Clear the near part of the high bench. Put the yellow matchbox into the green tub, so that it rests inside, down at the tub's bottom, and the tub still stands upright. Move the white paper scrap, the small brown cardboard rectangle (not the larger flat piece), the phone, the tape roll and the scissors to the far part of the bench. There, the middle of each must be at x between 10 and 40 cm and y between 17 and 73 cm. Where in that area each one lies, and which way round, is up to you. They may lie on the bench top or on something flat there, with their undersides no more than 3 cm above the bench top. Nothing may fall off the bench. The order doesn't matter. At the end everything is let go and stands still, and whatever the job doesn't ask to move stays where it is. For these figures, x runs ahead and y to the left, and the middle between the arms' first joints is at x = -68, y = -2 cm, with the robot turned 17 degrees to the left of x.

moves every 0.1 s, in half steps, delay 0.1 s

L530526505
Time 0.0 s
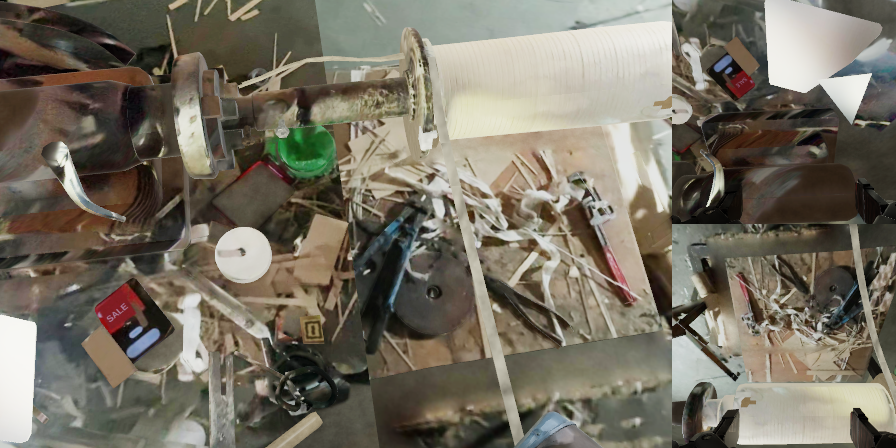C570 R606677327496586550400501492087 L378680304495588548400500491088

L561552510498498500500
L603588518496498499500
L634616523494496499500
L656634526494496499500
L669646525494496501500
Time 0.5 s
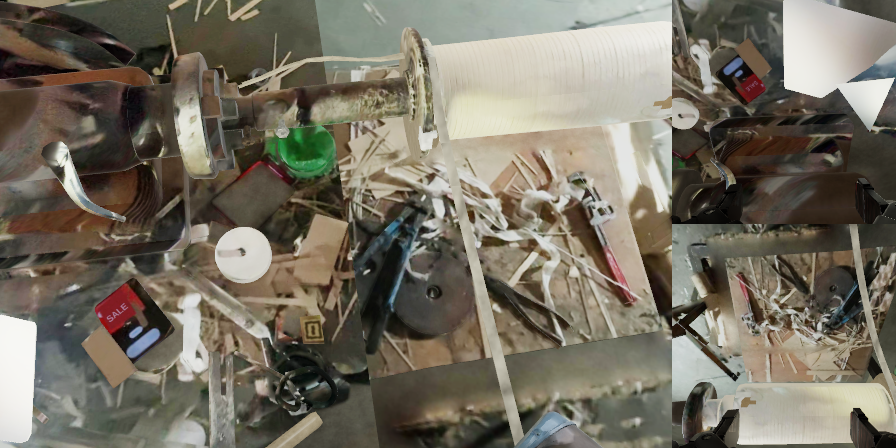C570 R606677327496586550400501492087 L391691307495589546400500490088

L677650523
L680654522498496501500
L682656520
L683656518502496500500
L684656514
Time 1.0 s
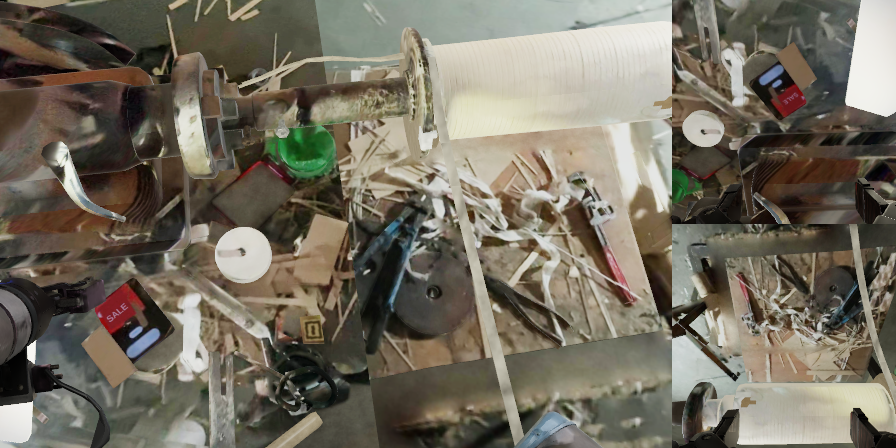C570 R606677327496586550400501492087 L417714311494589544401499488088

L682656512504496499500
L682656512504496499500
L683656510506496499500
L683656510506496501500
L683656510506496501500
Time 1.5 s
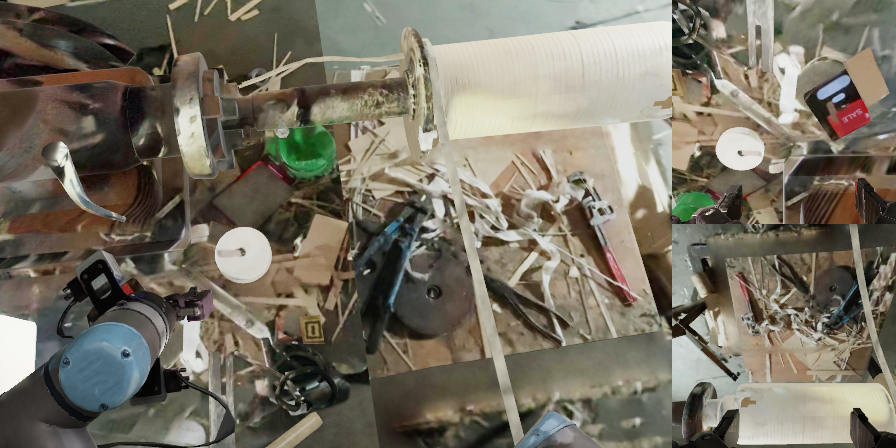C570 R606677327496586550400501492087 L445738313493589546401500486088

L681656509506496501500
L679654509506496501500
L659638506506496499500
L640620506506496499500
L600586505
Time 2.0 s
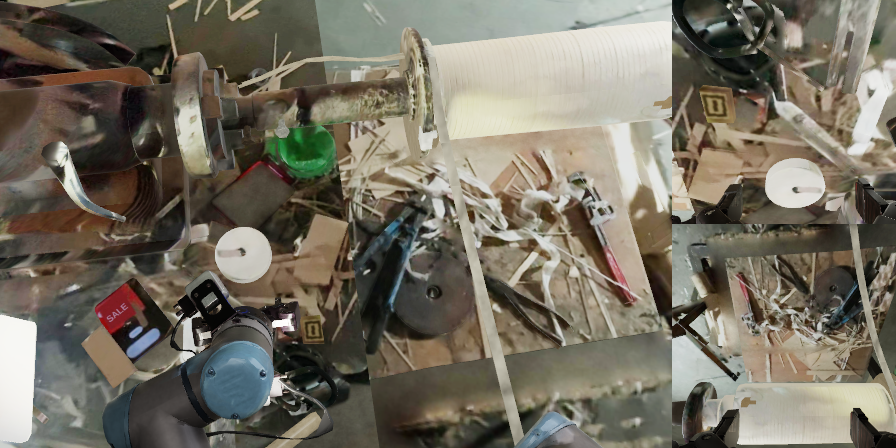C570 R606677327496586550400501492087 L471760315492587548401499484088

L563554502
L536530502
L518514500
L510506500
L506502501
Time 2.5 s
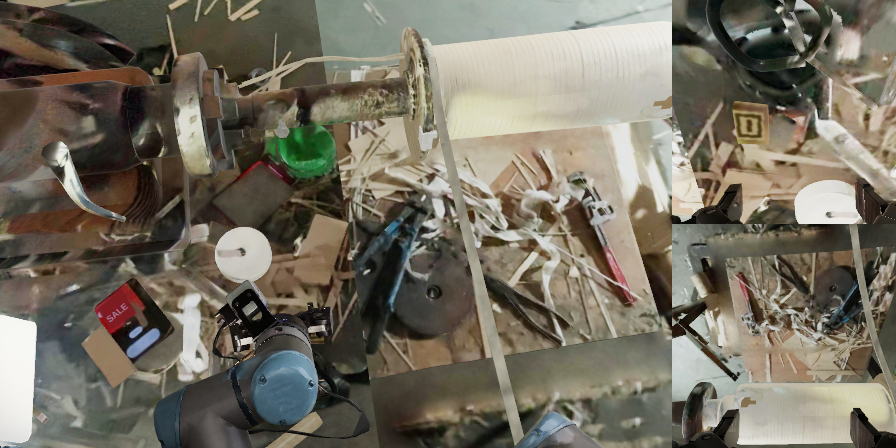C570 R606677327496586550400501492087 L479767315491586550401500483088

hold
hold
hold
hold
hold
L531510497498504500466
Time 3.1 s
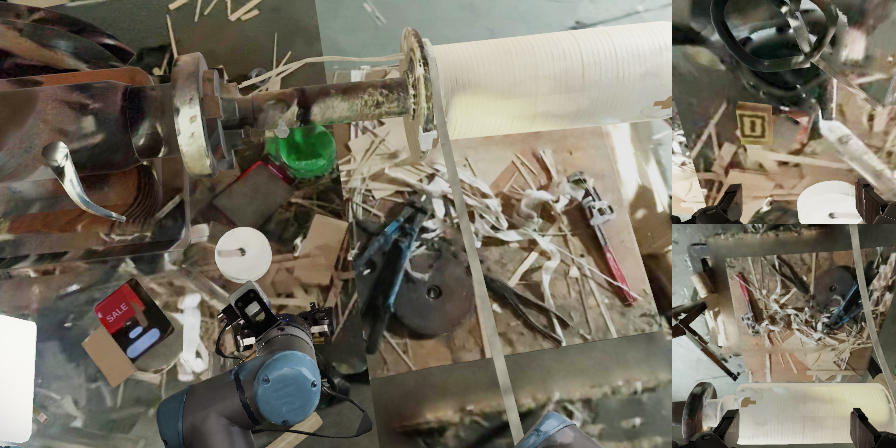C570 R606677327496586550400501492087 L479767315491586550401500483088

L567520493498508500466
L576550491498508500466
L575576489500508500490
L550582495500504500481
L528580502
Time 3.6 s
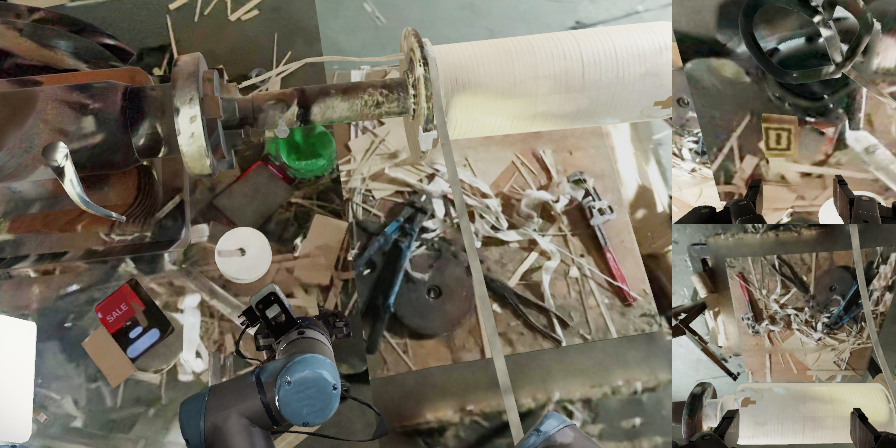C570 R606677327496586550400501492087 L488773314493587550401500487054

L511562507
L502546509
L498532508
L496524507
L497518505
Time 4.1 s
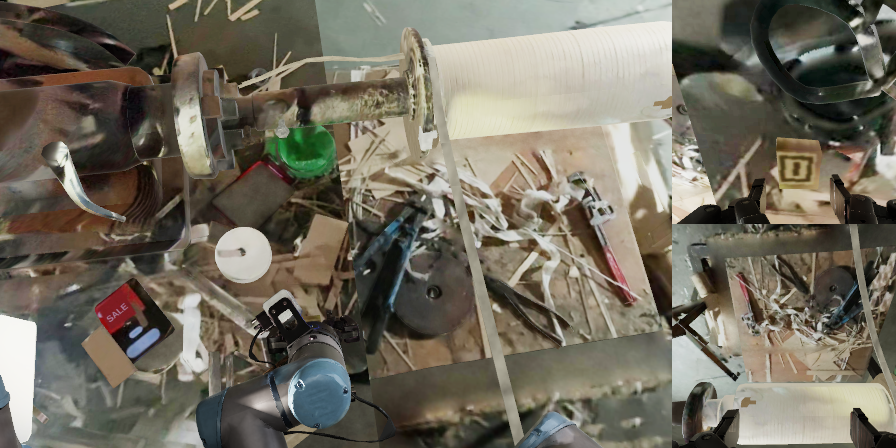C570 R606677327496586550400501492087 L490780315494586550401500487054

L497516505
L497512503
L498508501
L498504501500500500460
L498504500500500500460
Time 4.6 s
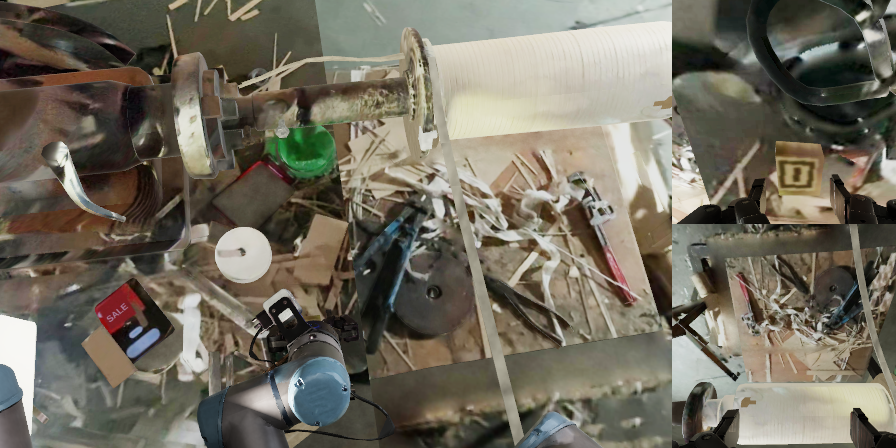C570 R606677327496586550400501492087 L490782316494586550401500487054

L498502500500500500460
hold
L498500500500500502461
L498500500500500502467
L498500500500500502467
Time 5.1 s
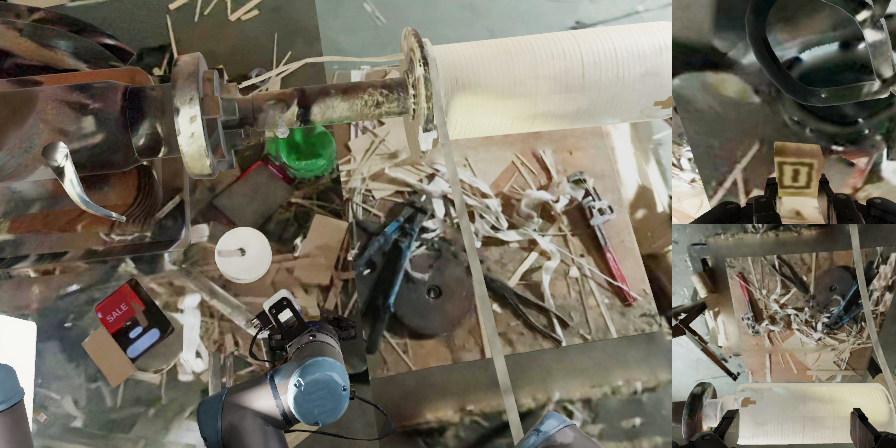C570 R606677327496586550400501492087 L490782316494586550401500487033

L498500500500500502467
hold
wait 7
L501478496
L499456494498502500490
L500430518502496499490
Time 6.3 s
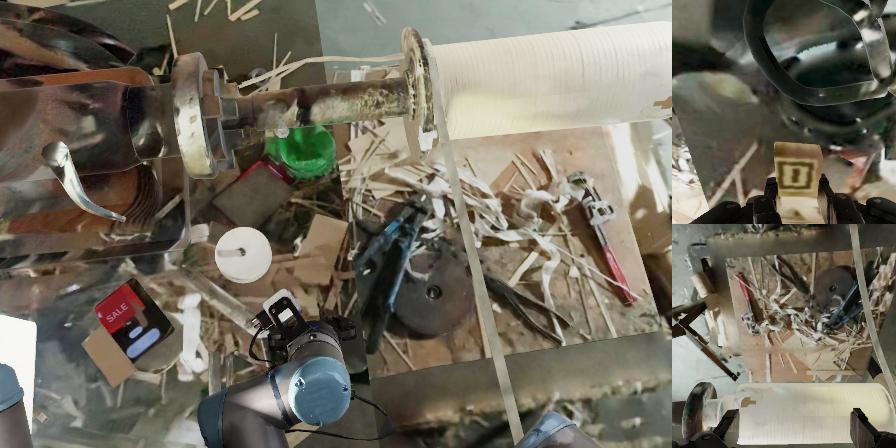C570 R606677327496586550400501492087 L489782316492587550401499487033

L502412544509490498490
L500412597519478498490
L495416643529468501490
L493426679539462499490
L491436703543456500490
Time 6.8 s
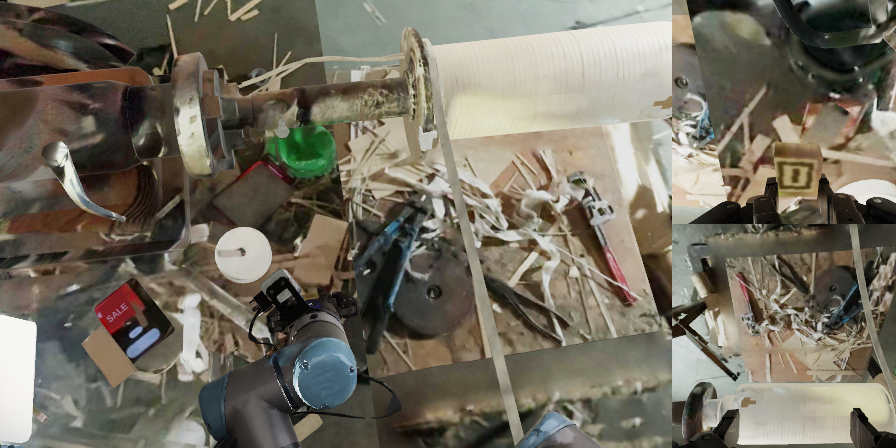C570 R606677327496586550400501492087 L489770328488582556403501478033

L490446717548456499490
L490452726550456497490
L489462730552458496490
L489468732555460494490
L490482728552466498490
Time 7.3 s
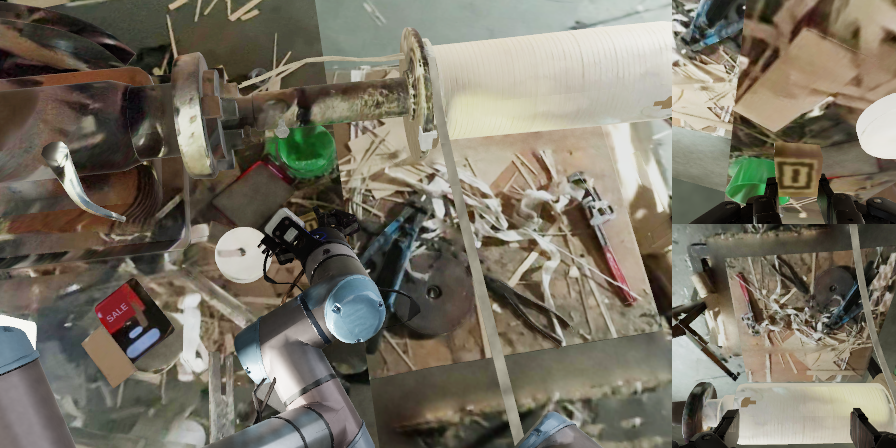C570 R606677327496586550400501492087 L488763361474566570410510458033

L489494721549472501490
L489526680523490514490
L489554643500506525490
L492576597483516527490
L496586563474522525490
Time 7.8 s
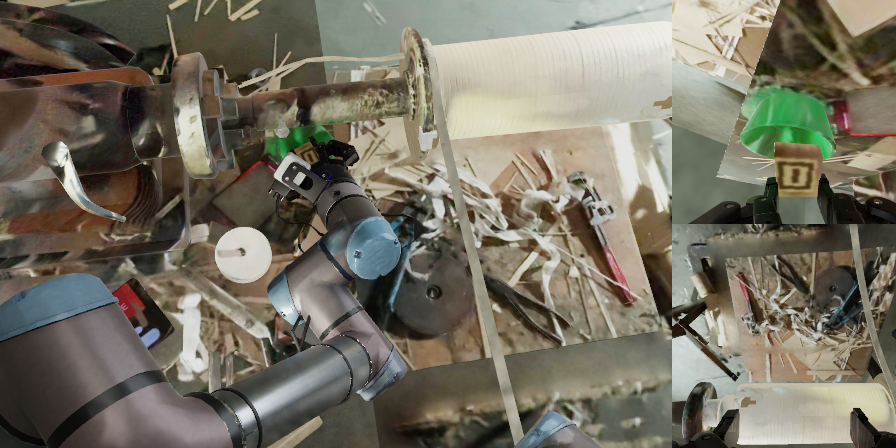C570 R606677327496586550400501492087 L486766389466554577412511453033

L501580541478516515490
L503568530486512509490
L504546519491506504490
L503528513
L503514507
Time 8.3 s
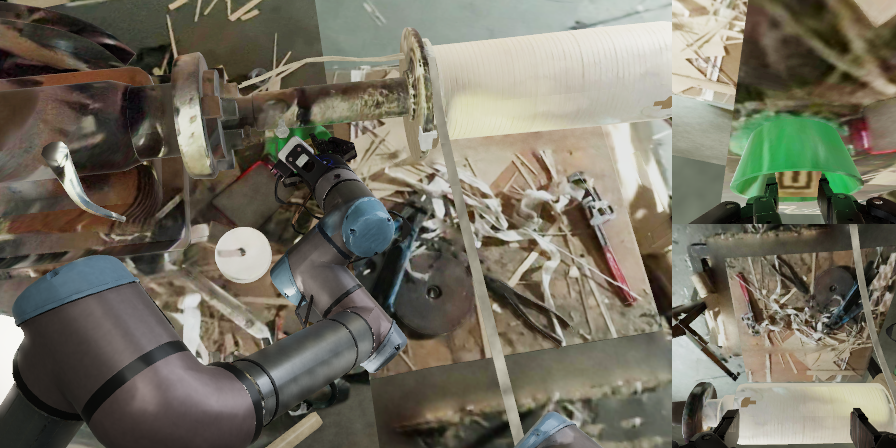C570 R606677327496586550400501492087 L486776394467559574409501459033

L503506505
L503502503
hold
hold
hold
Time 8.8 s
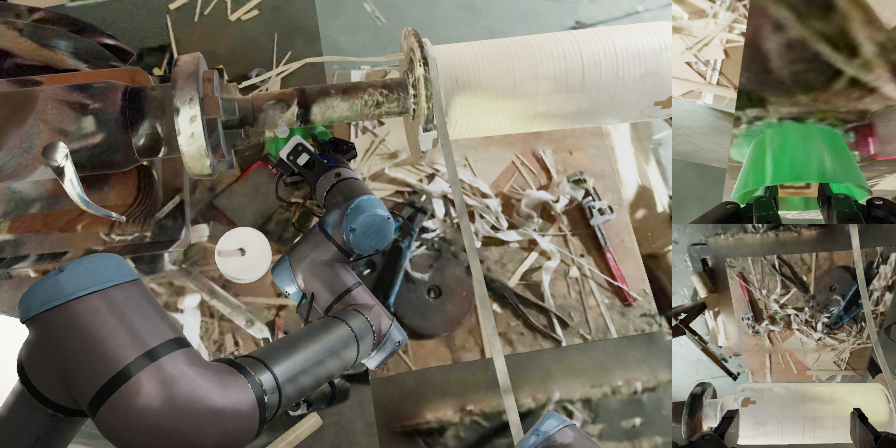C570 R606677327496586550400501492087 L486777395467559574409501459033

hold
hold
L500498498500500500514
L500498500500500500511
L500498500500500500511
L500498500500500500511
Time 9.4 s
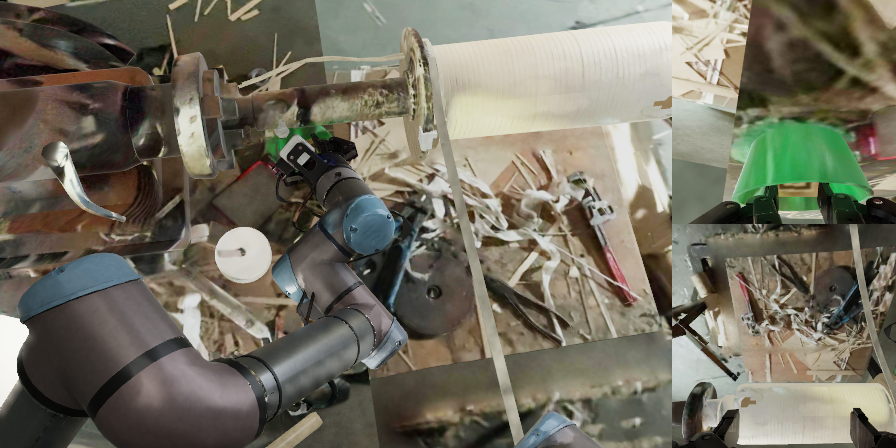C570 R606677327496586550400501492087 L486777395467559574409501459038

L500498500500500500506
hold
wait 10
L505486487502500499500
L512472474
L515438454501492488500
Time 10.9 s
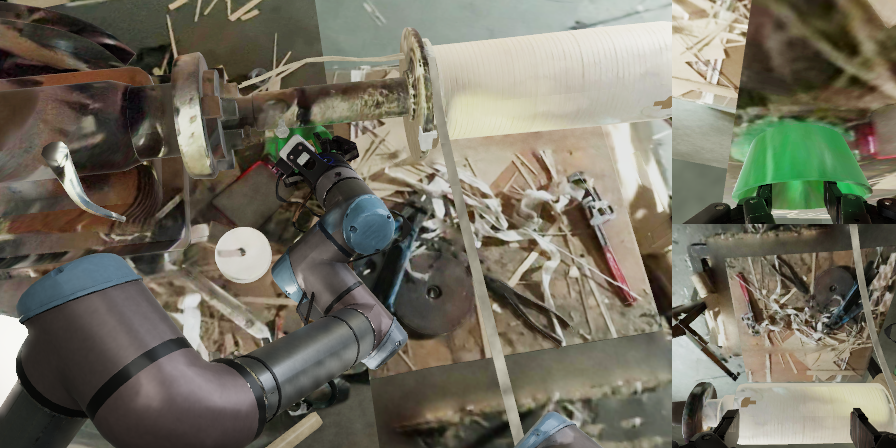C570 R606677327496586550400501492087 L487776394467559574409501459044

L517412438499484477500
L502416394488476464484
L489428354476470453484
L471456317460468450484
L459480291448468449490
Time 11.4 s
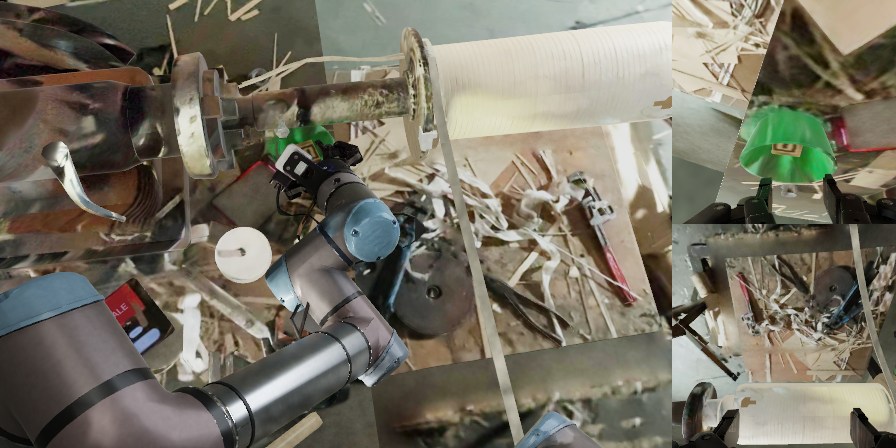C570 R606677327496586550400501492087 L488765380470568567415513449030

L450498277440470451500
L445510269433470452500
L442518265428472454500
L442520265428472456500
L441522269427472460500
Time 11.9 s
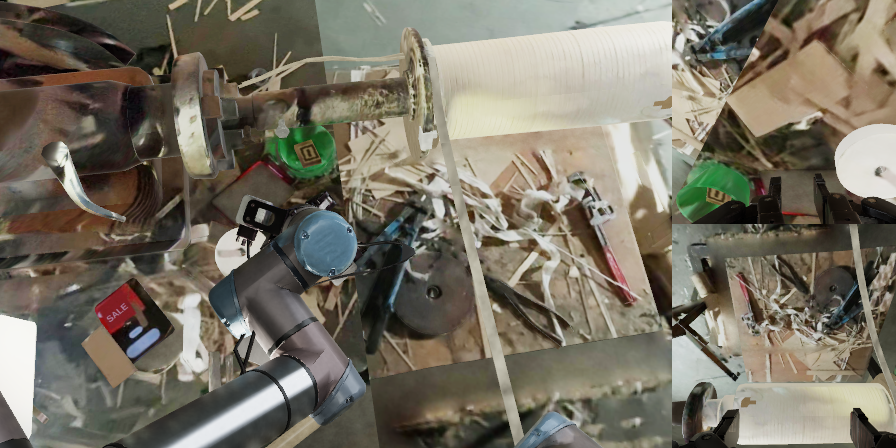C570 R606677327496586550400501492087 L480766346483592536427513433028

L443524271427472462500
L449520297434474468500
L454518321441478472500
L468512375459484480500
L480506419474490488500
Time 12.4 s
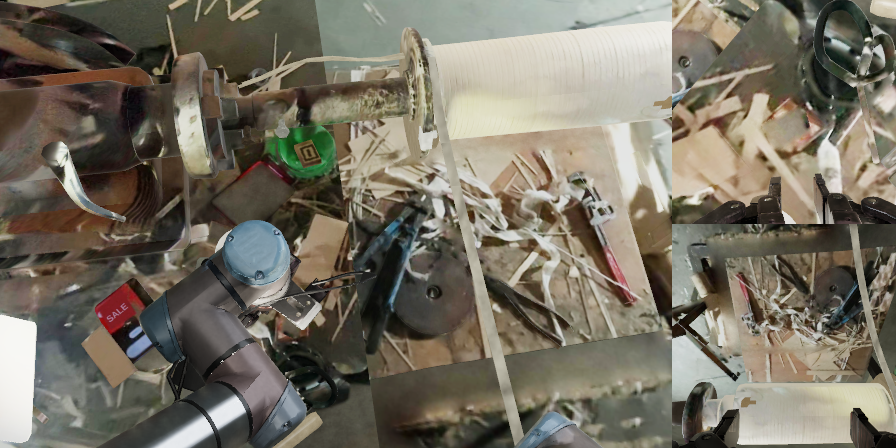C570 R606677327496586550400501492087 L472769316497600501438500421028

L488504456485494494500
L495502478493496496500
L496500491
L499500496
hold
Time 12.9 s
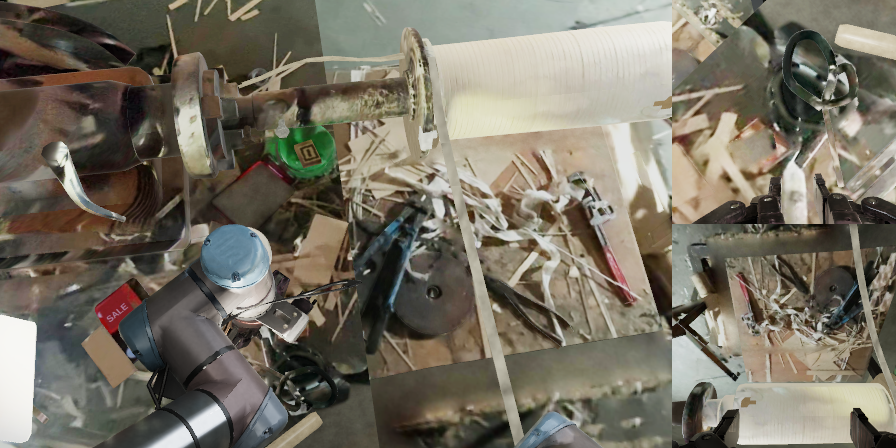C570 R606677327496586550400501492087 L471770310500600495440496420028

hold
hold
hold
L500504475501492496500
L499506451500482492500
L500518420499472487500
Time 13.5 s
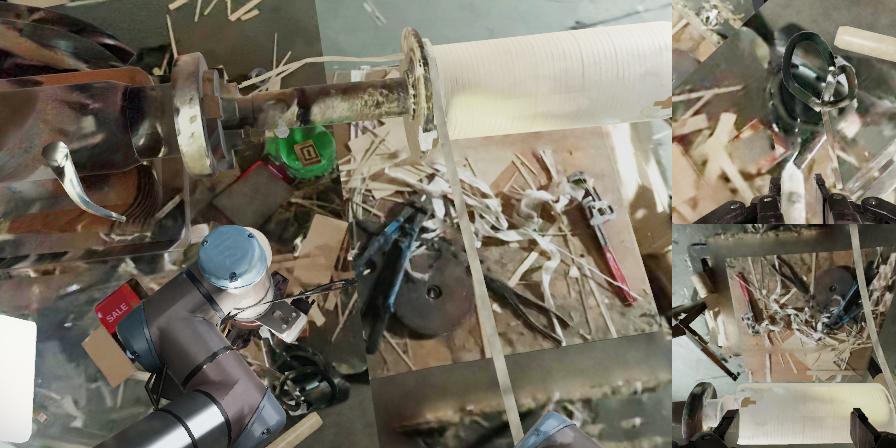C570 R606677327496586550400501492087 L470770309502600495442497419028

L503526400497466485500
L501546416499472487500
L501562436498480491500
L500564463499488496500
L502562482499494498500
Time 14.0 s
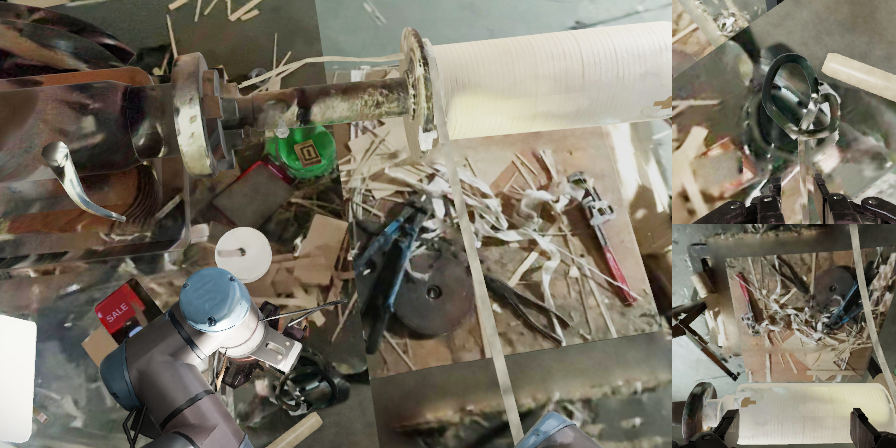C570 R606677327496586550400501492087 L471776297509600495454500411028

L502550490
L501538494
L501526496
L500520498
L500516498
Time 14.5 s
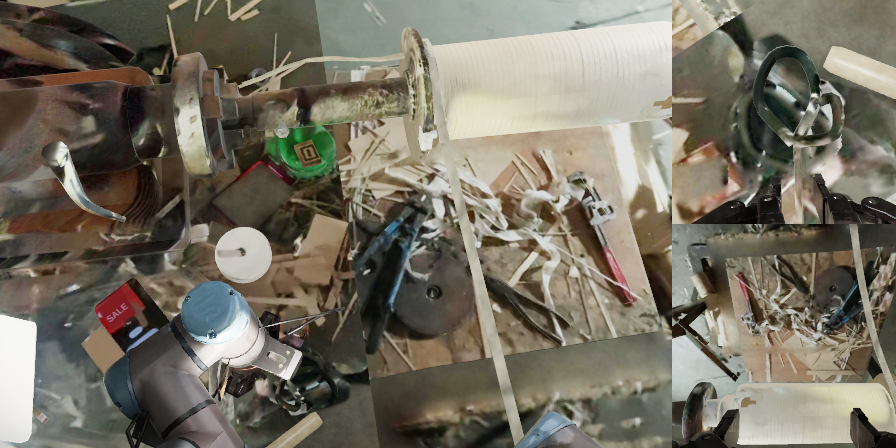C570 R606677327496586550400501492087 L471782296509599495455500411028

L500514498
L500510498
L500508498
L500506498500500500472
L500504498500500500472
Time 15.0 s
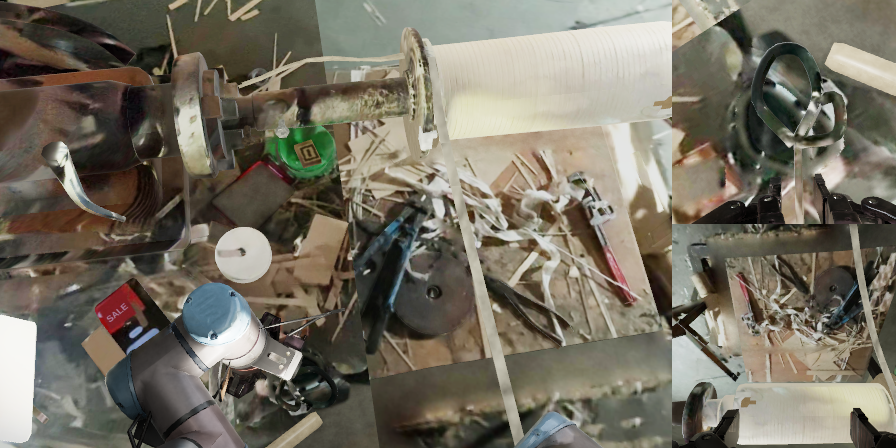C570 R606677327496586550400501492087 L471783296509599495455500411028

L500502498500500500472
hold
L500500500500500500487
L500500500500500500494
L500500500500500500494
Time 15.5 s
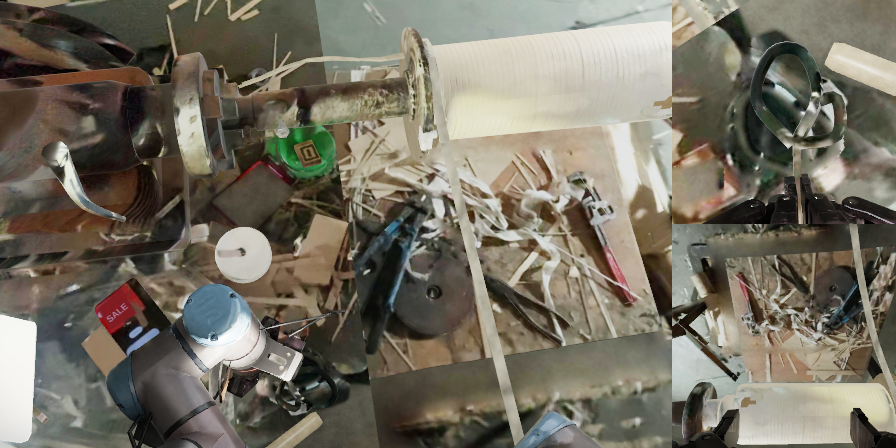C570 R606677327496586550400501492087 L471783296509599495455500411006

L500500500500500500494
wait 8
L501480506
L502458511
L507424541502490500494
L511394568503480497494
L515366604503460495494
L517346631504444493494
L518332652504430491494
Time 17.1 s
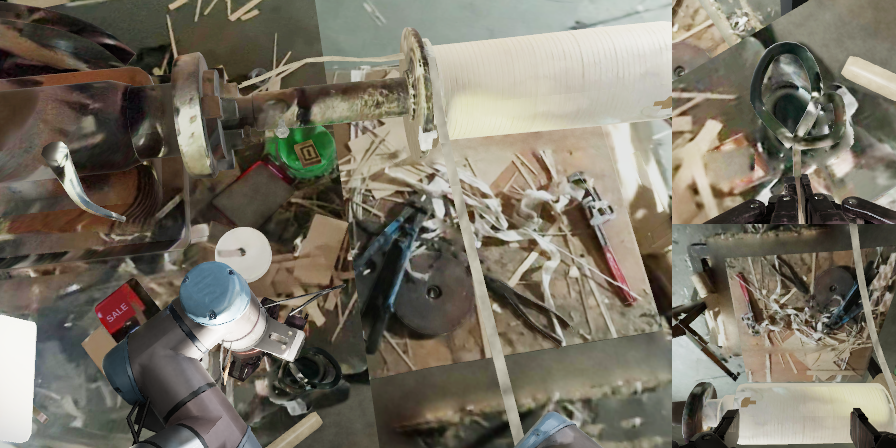C570 R606677327496586550400501492087 L473770305511599497465501406006

L517326666503420488494
L514326676501414488494
L513328682499408485494
L512336688495402485494
L513340692493396484494
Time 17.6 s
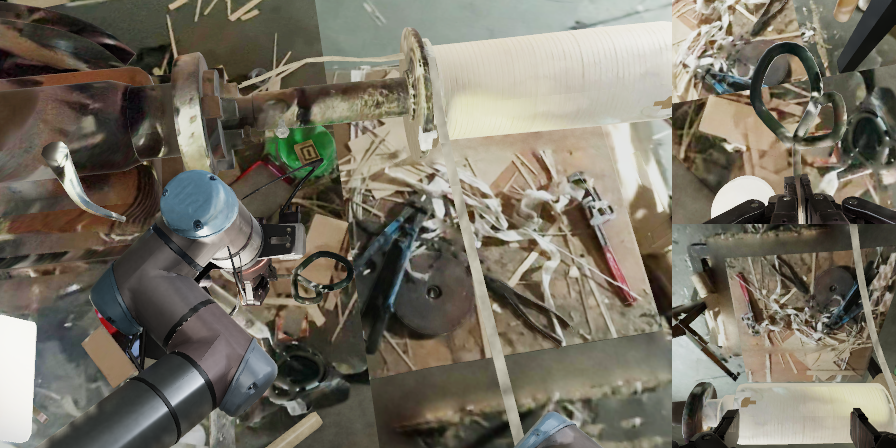C570 R606677327496586550400501492087 L475745331517598504508502400006

L509350699490388483494
L507358705486382482494
L503376714482372481494
L501390722477364482494
L495416731471354483494
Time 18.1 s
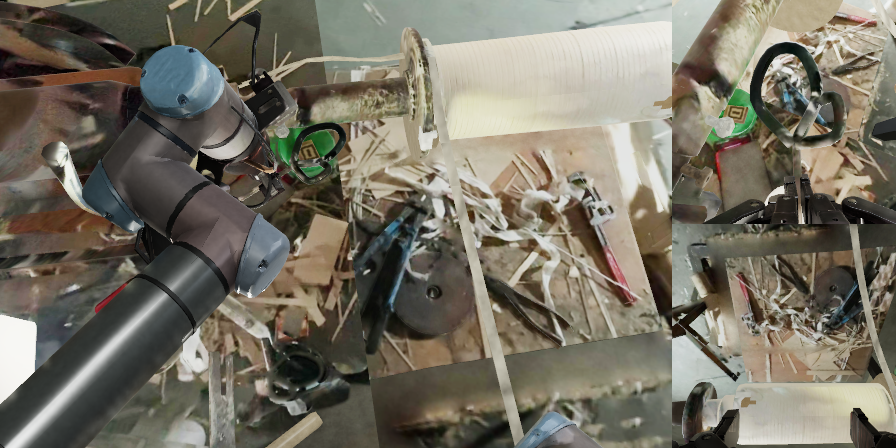C570 R606677327496586550400501492087 L477723361522597509564493423006

L491436738467346482494
L484472743465342484494
L480500744464340485494
L479542731467350490494
L478576719470360495494
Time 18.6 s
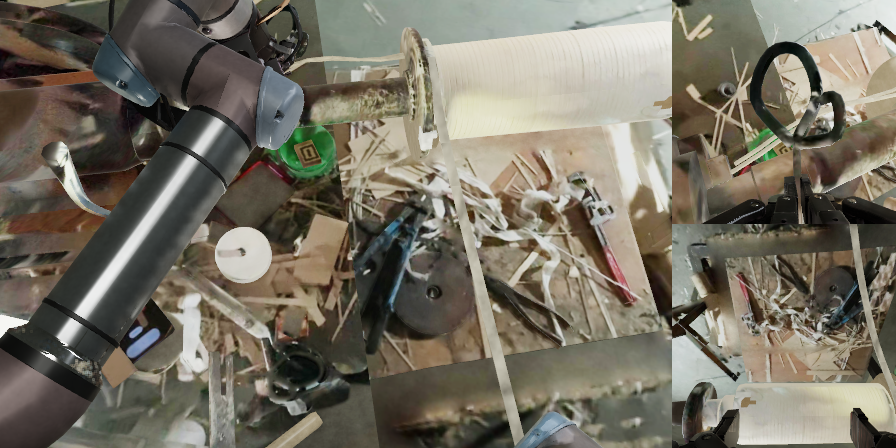C570 R606677327496586550400501492087 L476717398522597510598479495006

L480608689477380501494
L483630662483398504494
L489664635489422510494
L495690616494440517494
L504710587498476524494
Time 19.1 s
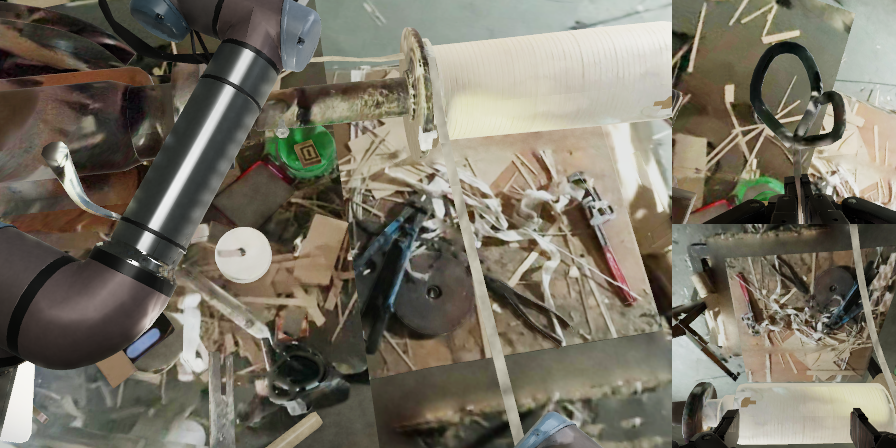C570 R606677327496586550400501492087 L474736424514598510585482550006

L512720564500506533494
L518706535500538537494
L521690515499560539494
L515664506496564534494
L510642502495562530494
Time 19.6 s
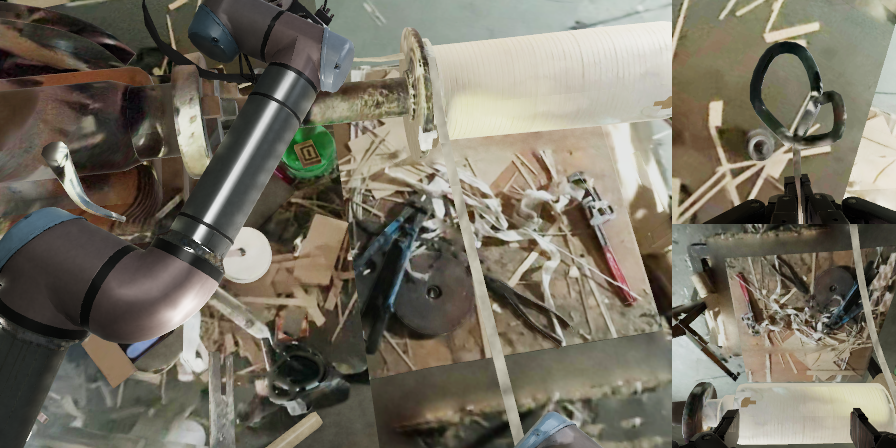C570 R606677327496586550400501492087 L476767431498600509592498540006

L503612507497546520494
L493588511497530514494
L493558511498518508494
L494534509499508504494
L495518505
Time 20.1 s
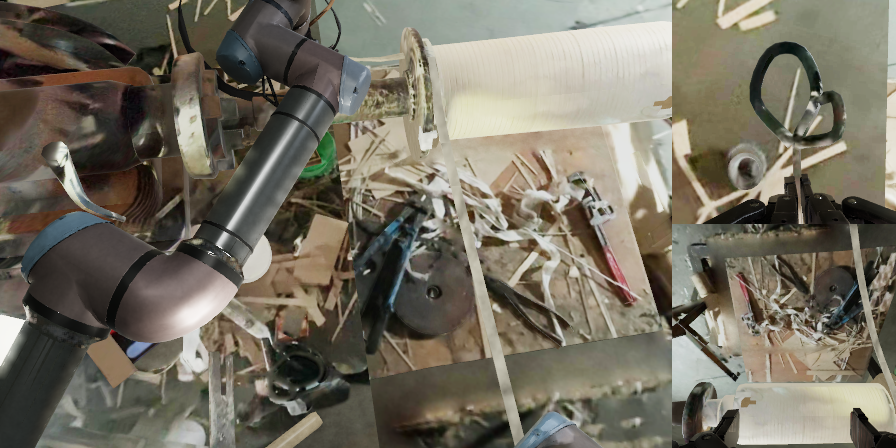C570 R606677327496586550400501492087 L476781432491599509598507521006

L495508503
L496504501
L496502501
hold
hold
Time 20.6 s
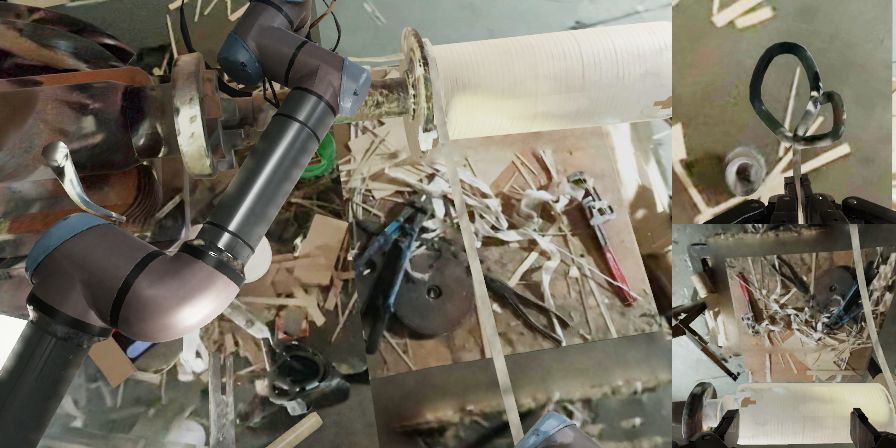C570 R606677327496586550400501492087 L476782432491599509598507521006

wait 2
L502496500
L502496500
L502496500
L502496500
hold
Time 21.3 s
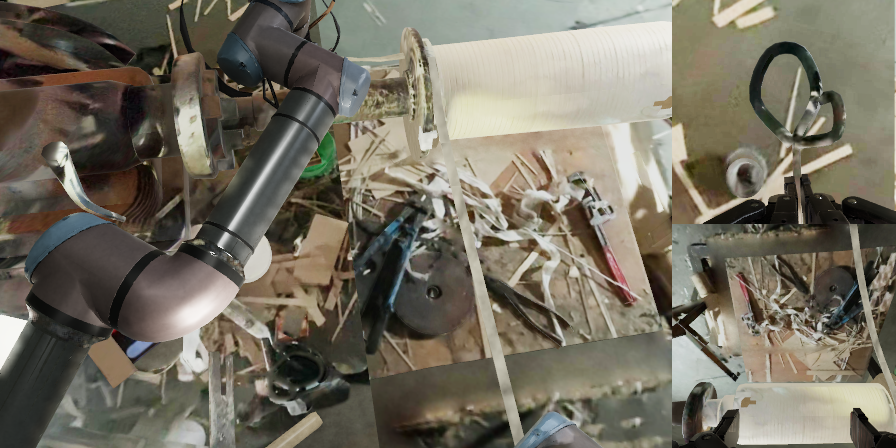C570 R606677327496586550400501492087 L476782432491599509598507521006

hold
hold
L500504498
L500506498
L500506498
L500504500
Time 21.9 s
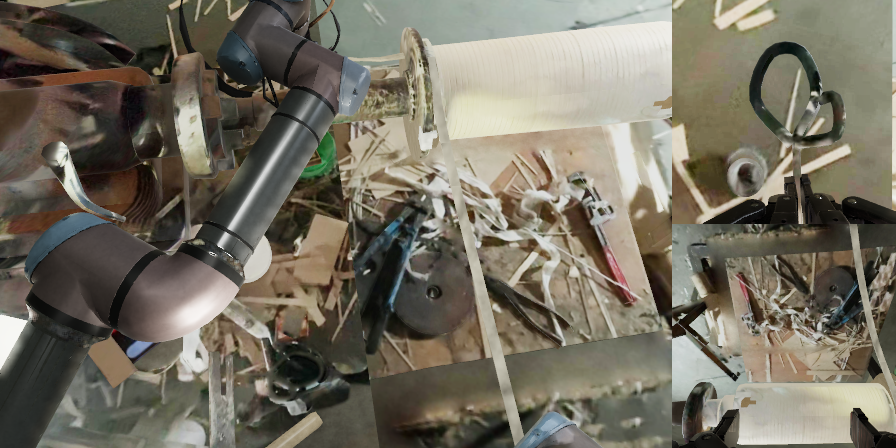C570 R606677327496586550400501492087 L476782432491599509598507521006

hold
hold
hold
hold
hold
hold
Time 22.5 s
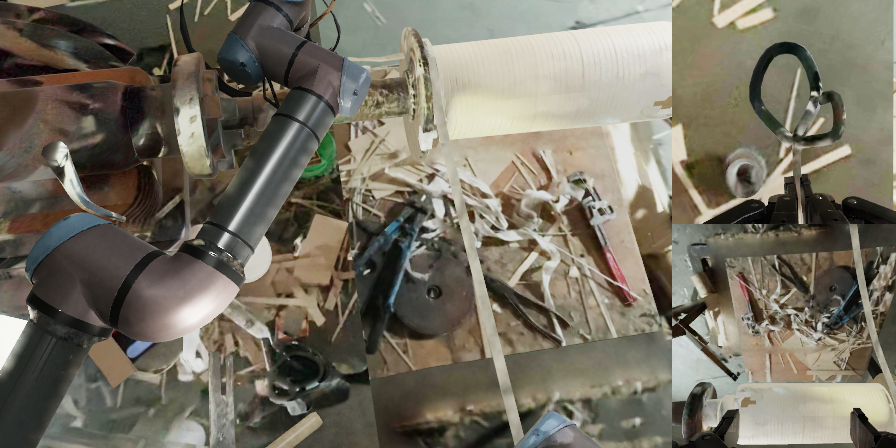C570 R606677327496586550400501492087 L476782432491599509598507521006

L500500500500500500514
L500500500500500500513
L500500500500500500513
L500500500500500500513
hold
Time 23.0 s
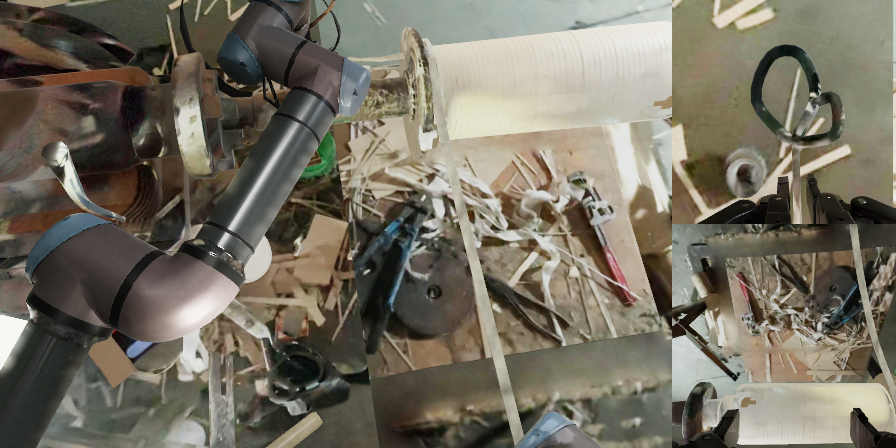C570 R606677327496586550400501492087 L476782432491599509598507521019

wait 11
L499478498500498498500
L497456497501494496500
L486420497503480486481
L476384498504468476481
L471360491502466474481
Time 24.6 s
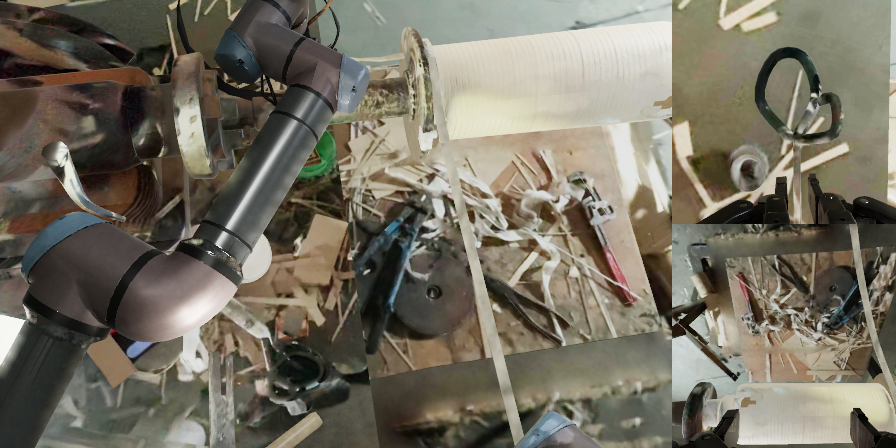C570 R606677327496586550400501492087 L475777432494599509597504525018

L473344483500468473490
L483318459499486479500
L492298439497504485500
L503290406497530493500
L513288382500552502500
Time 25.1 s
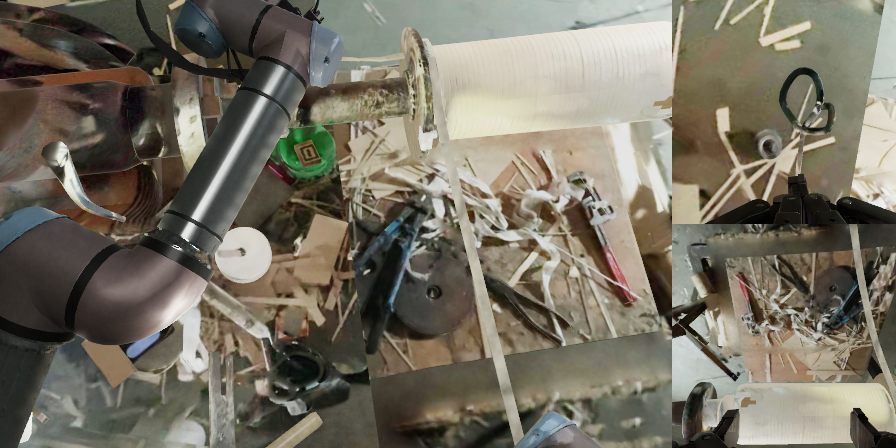C570 R606677327496586550400501492087 L472751427504600508594494533000

L519306357500570508500
L525324341501582513500
L518350317502600519500
L514372298501612523500
L498408280498626526500
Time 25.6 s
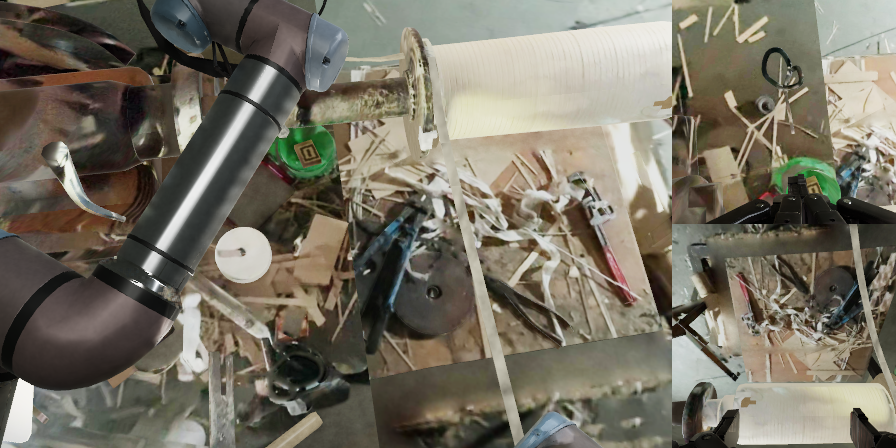C570 R606677327496586550400501492087 L476725404501600506600499493000

L482438270496634528500
L454480267491640529500
L431514270489644530500
L403548282485642529500
L382572294481640528500
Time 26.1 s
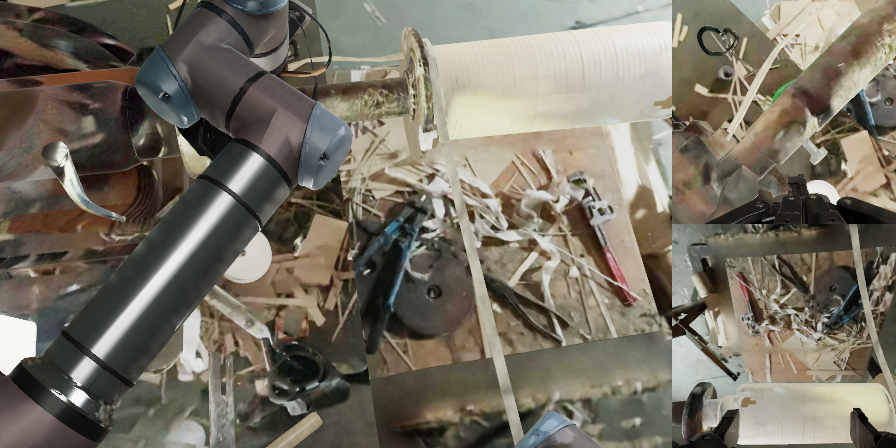C570 R606677327496586550400501492087 L471720370490599505569511429000

L363592312477634528500
L351606328476630525500
L339616345472624522500
L332624358470618522500
L324628373469610519500
